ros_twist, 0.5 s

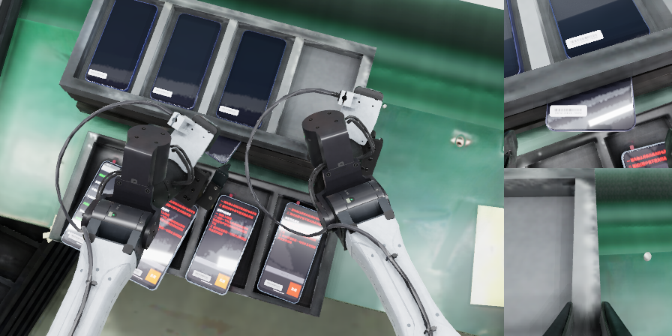R 410 -212 180, 70 -32 -64, -39 -92 3, 18. L 387 34 176, 54 -45 -71, -65 -76 0, 98. Camera 115 -22 1134, 24 -3 -97, -11 -99 0

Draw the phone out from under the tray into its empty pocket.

right_twist: {linear: {x: 0.005, y: 0.006, z: 0.057}, angular: {x: -0.11, y: 0.06, z: -0.01}}
right_gripper: {position: 0.000}
left_twist: {linear: {x: 0.000, y: 0.000, z: 0.000}, angular: {x: 0.00, y: 0.00, z: 0.00}}
left_gripper: {position: 0.098}
